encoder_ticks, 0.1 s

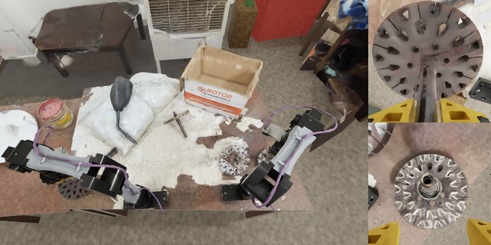R joints -48 70 69 -83 -3 -90, 140 -374 192, 11 -4 -99, 66 -74 10, 56. L joints 72 93 94 -90 -1 51, 85 500 217, -1 3 -100, 35 -93 -3, 17. Camera -146 46 976, 49 -3 -87, -8 -100 -2
1501,2843,2830,1107,2010,1023,56,2867,3109,3122,1024,2039,2631,17

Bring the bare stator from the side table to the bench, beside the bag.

1501,2843,2830,1107,2010,1023,56,2817,3041,3041,977,2029,2562,0
